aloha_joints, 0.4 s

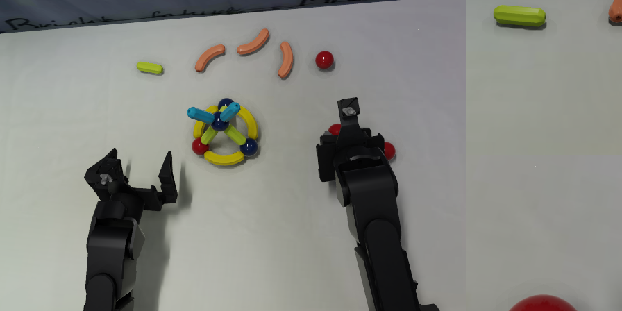R joints -16 4 17 -92 -8 -4 62, 503 -104 48, 67 17 -73, 25 -97 0, 34. L joints -5 -5 2 106 5 0 -33, 434 240 65, 93 2 -38, 2 -100 -1, 99. Camera 288 -26 752, 23 14 -96, 10 -99 -12
[-0.093, -0.088, 0.030, 1.845, 0.080, 0.008, -0.568, 0.99, -0.273, 0.076, 0.298, -1.610, -0.137, -0.072, 1.091, 0.34]

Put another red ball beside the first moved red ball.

[-0.092, -0.093, 0.034, 1.846, 0.085, 0.005, -0.571, 0.99, -0.219, 0.093, 0.283, -1.621, -0.133, -0.085, 1.044, 0.20]
